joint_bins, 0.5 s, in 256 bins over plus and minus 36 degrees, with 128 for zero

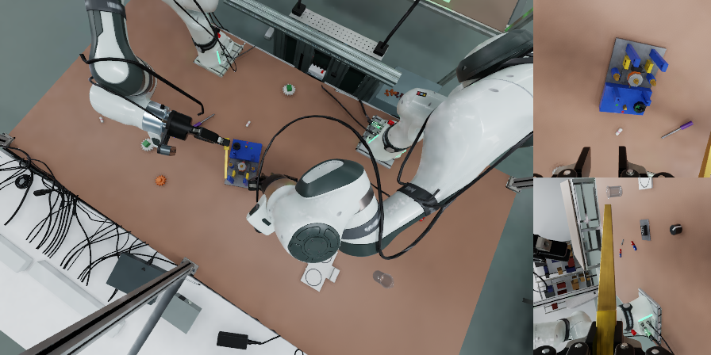R joints 16 11 13 -109 73 112 -14, 464 -35 372, -27 89 -37, -10 -41 -91, 17. L joints 3 16 -34 -88 -21 97 -59, 493 142 384, -27 -38 -89, 56 -81 17, 27. Camera 594 201 971, -16 -10 -98, -51 86 -1

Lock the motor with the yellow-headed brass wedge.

128 124 119 122 79 147 40 0 149 60 158 65 114 114 168 77
